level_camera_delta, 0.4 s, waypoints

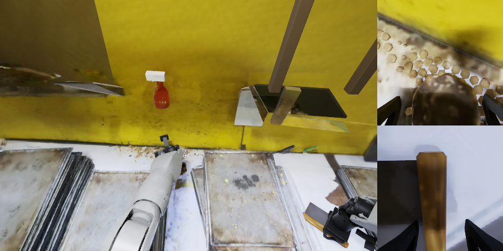R 532 825 233, 0 100 -1, -71 -1 -71, 50. L -142 839 628, -25 78 58, 93 2 37, 89. Base. Camera 858, -2 70 71, 100 2 0

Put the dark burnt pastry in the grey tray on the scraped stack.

R502509502500500500502 L497506500502499500501 B500500499
